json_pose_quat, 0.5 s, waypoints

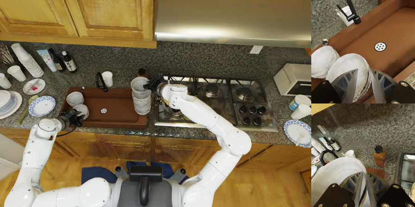R 583 11 359, 72 48 -51, 36 -88 -32, 2. L 503 460 114, 73 -22 -65, -52 -80 -31, 23. Camera -81 -24 1113, 56 -1 -83, 2 -100 2
{"right": {"position": [0.583, 0.011, 0.359], "rotation": [0.231, -0.863, -0.090, -0.440], "gripper": 0.002}, "left": {"position": [0.503, 0.460, 0.114], "rotation": [0.024, -0.851, 0.316, -0.418], "gripper": 0.023}}

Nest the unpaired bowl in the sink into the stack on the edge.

{"right": {"position": [0.584, 0.010, 0.313], "rotation": [0.219, -0.871, -0.098, -0.429], "gripper": 0.000}, "left": {"position": [0.512, 0.453, 0.086], "rotation": [0.023, -0.851, 0.316, -0.418], "gripper": 0.026}}
